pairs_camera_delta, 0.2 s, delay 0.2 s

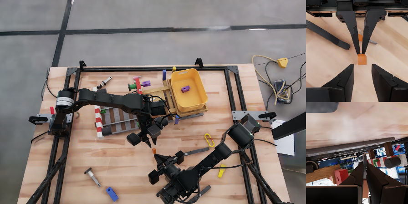R 15 246 933, -61 -44 66, -78 44 -44, 3. L -4 185 908, 25 87 43, -79 44 -43, 20. Camera 1017, -1 -43 -90

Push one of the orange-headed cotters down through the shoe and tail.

R: position x=+0 y=+0 z=+0 grip=-3 | L: position x=+2 y=+10 z=+6 rotation rx=+0.0 ry=-0.2 rz=-0.5 grip=+6
